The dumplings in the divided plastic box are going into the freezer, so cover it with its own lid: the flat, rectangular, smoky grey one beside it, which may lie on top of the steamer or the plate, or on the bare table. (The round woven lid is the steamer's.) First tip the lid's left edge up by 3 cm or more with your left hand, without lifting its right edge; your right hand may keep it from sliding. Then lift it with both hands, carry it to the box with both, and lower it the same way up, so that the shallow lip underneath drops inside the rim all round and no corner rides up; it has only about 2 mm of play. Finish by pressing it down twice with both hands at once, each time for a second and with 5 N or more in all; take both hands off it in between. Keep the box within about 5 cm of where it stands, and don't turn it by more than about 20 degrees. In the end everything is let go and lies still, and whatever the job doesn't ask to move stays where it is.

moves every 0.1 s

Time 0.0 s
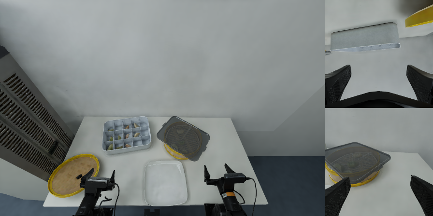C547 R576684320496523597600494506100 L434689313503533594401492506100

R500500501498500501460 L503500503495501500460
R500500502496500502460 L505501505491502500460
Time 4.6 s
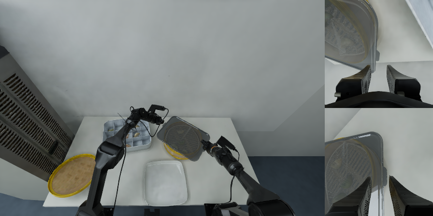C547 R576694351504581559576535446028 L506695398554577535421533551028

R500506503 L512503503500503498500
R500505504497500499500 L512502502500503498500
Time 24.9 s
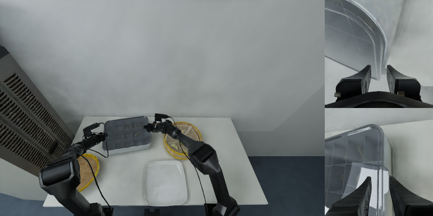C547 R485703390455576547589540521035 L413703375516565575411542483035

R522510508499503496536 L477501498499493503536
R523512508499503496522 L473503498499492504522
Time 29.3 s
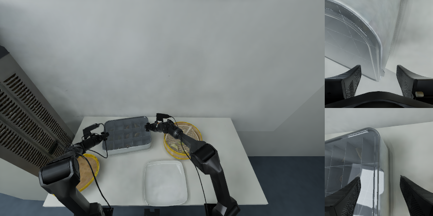C547 R488703390455576547589540520064 L412705374517564575411542484063

R506511500499500498500 L478514494496492503500
R505508500 L478513493496492503500
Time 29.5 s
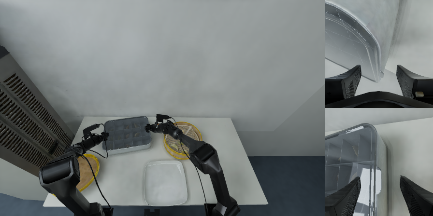C547 R488705390455576547589540520064 L412705374517564575411542484063

R505507500499500499500 L478515492495492503500
R506508499499500498500 L478516491495492503500
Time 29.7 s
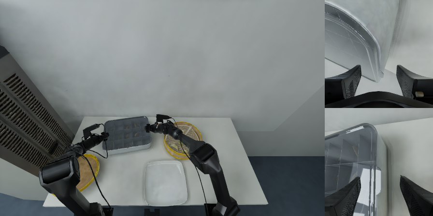C547 R488705390455576547589540520064 L412705374517564575411542484063

R507511498498500497500 L478518490494492504500
R507513497497500497500 L477520489493492504500
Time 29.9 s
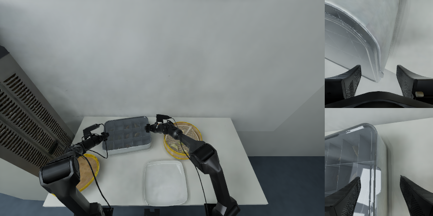C547 R488705390455576547589540520064 L412705374517564575411542484063

R508516496497500497500 L477522489493492504500
R508517496496500496500 L478522488493492504500
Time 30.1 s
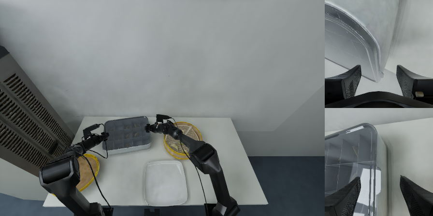C547 R488705390455576547589540520064 L412705374517564575411542484063

R508516496496500496500 L478522488493492504500
R508516496496500497500 L478521489493492504500
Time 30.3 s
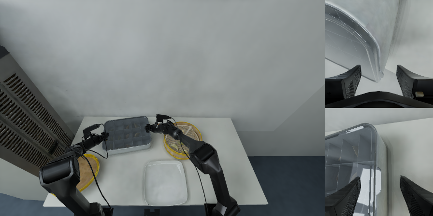C547 R488705390455576547589540520064 L412705374517564575411542484063

R508516496496500497500 L478521489493492503500
R508516496497500496500 L478521489493492503500
R508516496496500496500 L478521488493492503500
R507515496496500497500 L478521488493492504500
R507514497497500497500 L478521489493492504500
R507513497497500497500 L478522488493492504500
R507513497497500497500 L478521489493492503500
R507513497497500497500 L478521489493492503500
R507513497497500497500 L478521489493492503500
R506513497497500497500 L478521488493492504500
R507513497497500497500 L478521488493492504500
R507512497497500497500 L478521488493492503500
R507513497497500497500 L478521489493492503500
R507513497497500497500 L478521489493492503500
R505499501500500499515 L478512492495492503515
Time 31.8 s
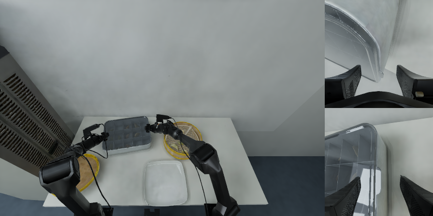C547 R488706390455576547589540520068 L412705374516564575410541484067

R504486505502501501515 L478502495497492502515
R501474507505501503507 L479493498500492501507
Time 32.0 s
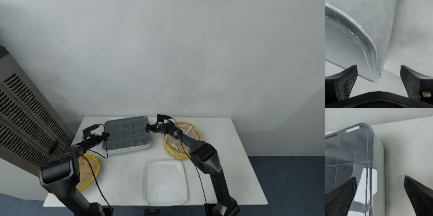C547 R489706391456577547590540519079 L411706374516565574411542482077

R497461509507501505500 L480483501502493500500
R504448507507501505520 L476468498503494502521
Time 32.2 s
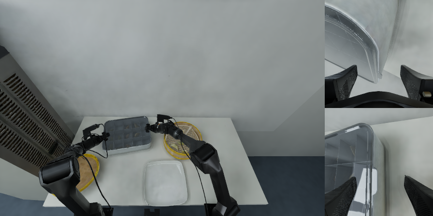C547 R489706390456577546590540519084 L412705374517565574411542483083

R510436504507501505520 L473455495503493502521
R518425500507501505511 L470446487504493502512
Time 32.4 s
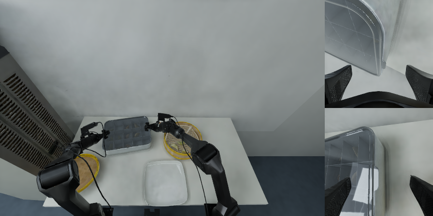C547 R491700390456577547590540519098 L411698373517564575411542484098

R524422495507501505500 L470445480503493502500
R526437487505500503500 L475455475502494501500
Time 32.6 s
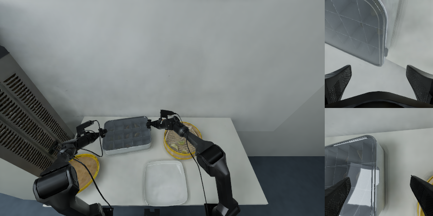C547 R495691389456576548590540520099 L409691370518564575411543485099

R525453483503500502500 L480466474501495502500
R521465483502500502500 L483474476501496502500
